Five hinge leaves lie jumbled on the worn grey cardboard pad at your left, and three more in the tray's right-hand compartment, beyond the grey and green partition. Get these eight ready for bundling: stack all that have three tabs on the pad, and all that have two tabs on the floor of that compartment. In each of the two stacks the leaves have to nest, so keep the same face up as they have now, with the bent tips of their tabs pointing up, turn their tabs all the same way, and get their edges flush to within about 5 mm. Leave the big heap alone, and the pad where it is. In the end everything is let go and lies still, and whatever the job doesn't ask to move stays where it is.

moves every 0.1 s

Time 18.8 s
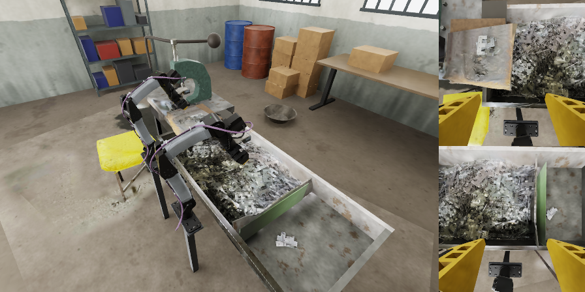C539 R521664435541587527559497419093 L440665558538588528557502418093

R507504494500504501500 L502505507499498500500
R514508488501507503500 L504510514498496501500
R529517476502514505500 L508520529497492501500
R540524469503519507500 L512527542496489501500
R551531463503522507500 L515534555496486501500
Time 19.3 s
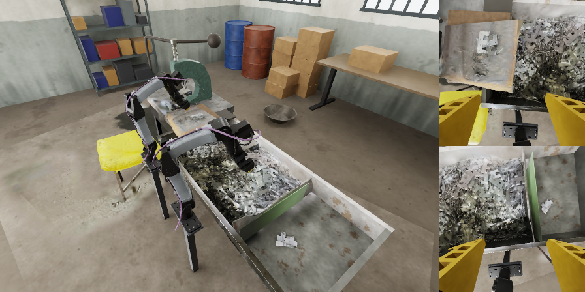C539 R530669426540590519545499411093 L443672566533591526563499422093

R557534460504524507500 L518537563497485501500
R562535457504525505500 L519538567498485501500
R564534455504525503500 L519537568500485501500
R566531454502523501500 L518528565502486501500
R569525452500522498500 L517520563504487500500
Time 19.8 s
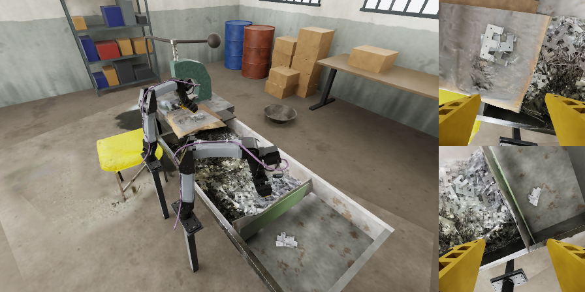C539 R552687406533594509514505401093 L450692589523595523575497434093

R570525451498521496500 L514512554505489499500
R567529450497521496500 L510510547505490500500
R559541453496519497500 L507507536504492500500
R553552457496516497500 L505505531504493500500
R540564468496512497500 L503502524503495500500
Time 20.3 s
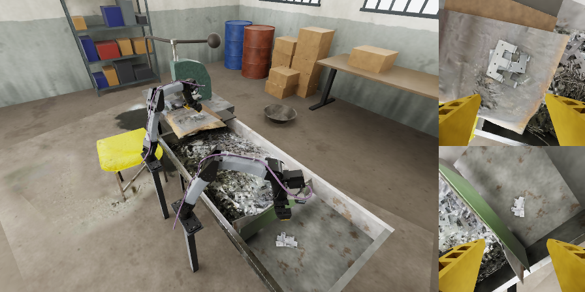C539 R574705389532595500492502400093 L454699602520594526581499441093

R532572476496509496500 L501500521503495500500
R520575485497506496500 L501499517503496500500
R514574490498505496500 L500499514502497500500
R513562492498504496500 L499498512502497500500
R513550492498503495500 L499497511502498500500
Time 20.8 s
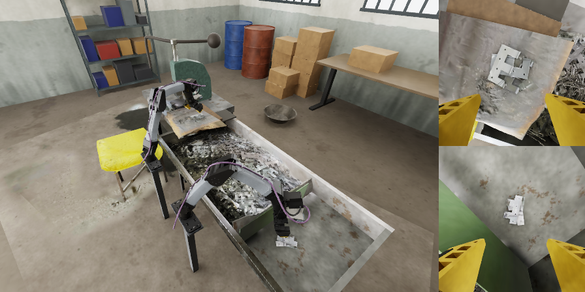C539 R577733386532595497488501401093 L455700605520594527582499442093

R513537492498503495500 L498496509502498500500
R509532493498503496500 L498496508502498500500
R506526493498503497500 L498497508
R503523494499503499500 L498497508
R501519494499503500500 L498498507
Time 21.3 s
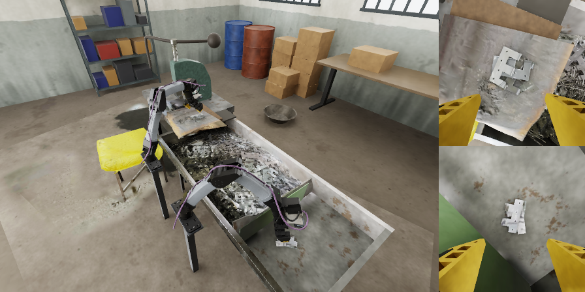C539 R580742386536593496488500401093 L455699606520594528582500443093

R500517495 L498499504
R498515495499503501500
R497514495499503502500
R496513495499503502500
R496513496500503502500
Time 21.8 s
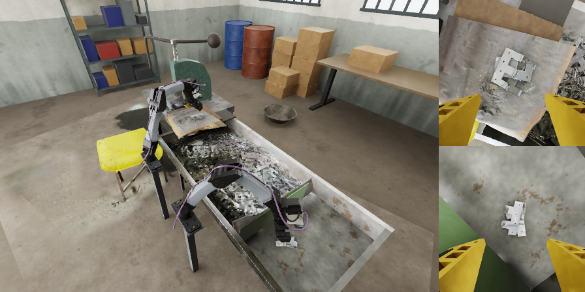C539 R581742386538593496488500401093 L454699607519594529583500444093

R496513496500503502500
R496513496500503503500
R496511496500502503500
R497507497
R498502498
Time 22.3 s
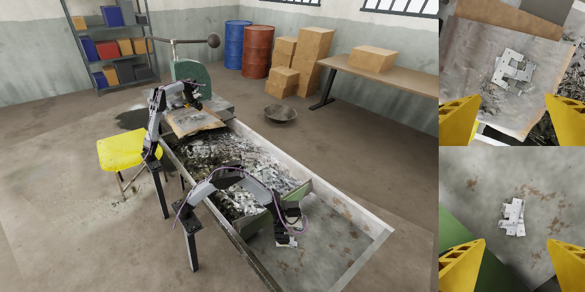C539 R580746385535593495486500401093 L454699607519594529583500444093

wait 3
R502502502501501502500 L498504502499505499500
R504506503502503505500 L497508504497510498500
R508512505504505510500 L493515507495519495500
R512515507506507515500 L492521509494528492500
R510515508507509517480 L495520507494532490480
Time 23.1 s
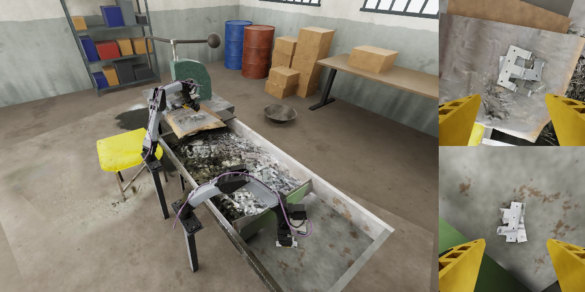C539 R584750384530595495481501402093 L450702610522595524578497437093

R504515511508509519480 L500518504495532489480
R496513513507507519489 L506513499497529489489
R491510515507505518500 L509507496498526489500
R488507516506503515500 L509502495499521490500
R489504516505502513500 L508501495499517491500
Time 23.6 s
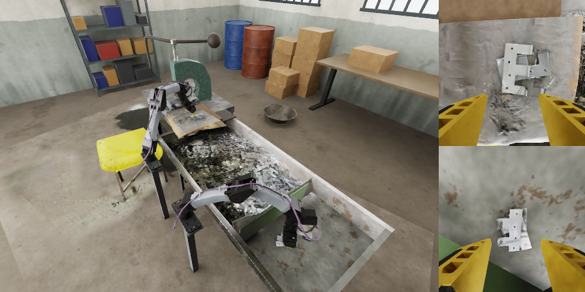C539 R589756383515599498469503405074 L447709614536593512556489418074

R490502515505501510500 L506501494498512492500
R492500515504501509500 L506501493497510493500
R491500514504500508500 L506500493497508494500
R493499514504500506500 L506500493497506495500
R493499514504499505500 L506499492497505496500
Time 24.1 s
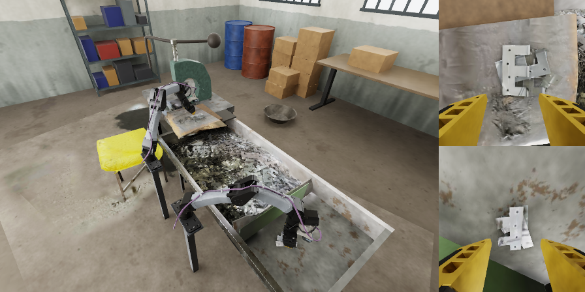C539 R588757384509600499467502406074 L447710614539592510551487415074

R494499513504498505500 L505499491497504496500
R495499513503498504500 L505499491497504496500
R495498512503498504500 L504500492497504497500
R494499511503498503500 L502501493497503498500
R496499508503499502500 L500501495
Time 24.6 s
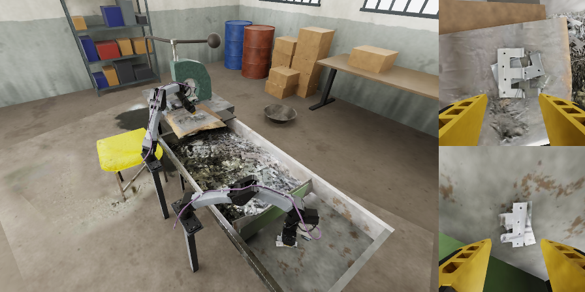C539 R587756386507600500468502405074 L449709613543590507547485413074

R498499505 L499501497
R499500502 L499502498
L499502499
hold
hold
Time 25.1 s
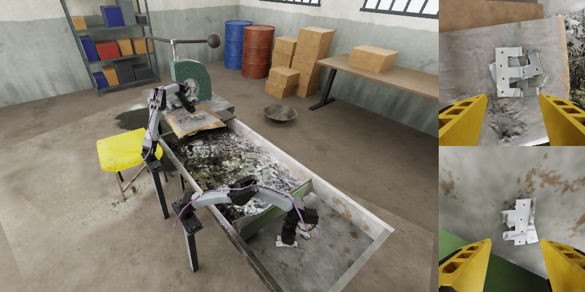C539 R586757387505600502468504405074 L449709613543590506546484413074

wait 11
R499504500500500501500 L499505500499499501500
R497509500 L499510500498499502500
R495515501500500503500 L499515500497499502500
R492521502501500505500 L499520500496499503500
R491524502501500506500 L499519499496499503500
R492521502501500505500 L499516499497499503500
